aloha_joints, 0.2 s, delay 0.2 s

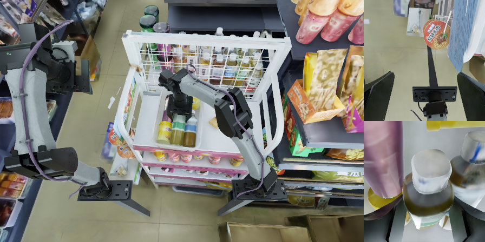R joints 43 135 116 -69 1 49, 308 10 62, 3 1 -100, -10 -99 -2, 55. L joints 11 85 110 -87 5 10, 274 352 331, 48 0 -88, -2 -100 -1, 87. Camera -158 -13 898, 48 1 -88, 0 -100 -2
[0.183, 1.481, 1.920, -1.516, 0.094, 0.181, 1.00, 0.746, 2.359, 2.031, -1.209, 0.013, 0.854, 0.63]

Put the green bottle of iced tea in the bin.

[0.183, 1.481, 1.920, -1.516, 0.094, 0.181, 1.00, 0.746, 2.418, 2.032, -1.193, 0.001, 0.865, 0.18]
